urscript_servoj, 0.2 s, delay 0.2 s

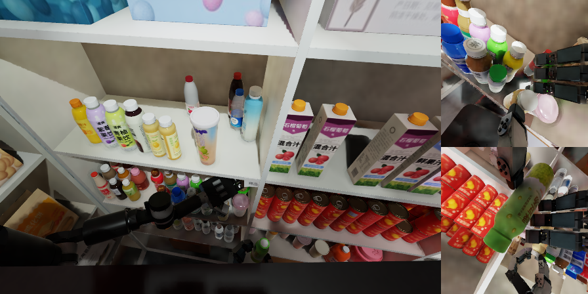R joints 68 -89 -101 -77 -120 -22 4, 252 -166 76, 86 -50 -10, -51 -86 -6, 27, tips -112 -60 135, -119 -122 124, -81 -124 122, -49 -131 117. L joints -92 -80 143 -83 -109 -17 126, 439 -18 166, 18 28 -94, 94 -32 9, 53, tips -111 62 133, -115 121 139, -92 141 134, -68 159 126. Torso joints 356. Base. Camera 40 0 951, 68 -1 -74, -1 -100 0
servoj([1.1852, -1.5575, -1.7557, -1.3420, -2.0997, -0.3832, 0.0632]) # right
rq_move(195) # right
set_thumb([-0.112, -0.060, 0.135]) # right
set_index([-0.119, -0.122, 0.124]) # right
set_middle([-0.081, -0.124, 0.122]) # right
set_ring([-0.049, -0.131, 0.117]) # right
servoj([-1.6143, -1.3966, 2.4917, -1.4466, -1.8941, -0.2915, 2.1928]) # left
rq_move(136) # left
set_thumb([-0.111, 0.062, 0.133]) # left
set_index([-0.115, 0.121, 0.139]) # left
set_middle([-0.092, 0.141, 0.134]) # left
set_ring([-0.068, 0.159, 0.126]) # left
set_torso([0.356])
set_base([0.000, 0.000, 0.0000])

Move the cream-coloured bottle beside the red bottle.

rq_move(200) # right
set_thumb([-0.112, -0.059, 0.135]) # right
set_index([-0.119, -0.122, 0.125]) # right
set_middle([-0.081, -0.124, 0.123]) # right
set_ring([-0.048, -0.130, 0.117]) # right
servoj([-1.6143, -1.4020, 2.4791, -1.4289, -1.8794, -0.2702, 2.1784]) # left
rq_move(229) # left
set_thumb([-0.111, 0.069, 0.128]) # left
set_index([-0.112, 0.116, 0.129]) # left
set_middle([-0.063, 0.101, 0.115]) # left
set_ring([-0.040, 0.118, 0.108]) # left
set_base([0.000, 0.000, 0.0006])
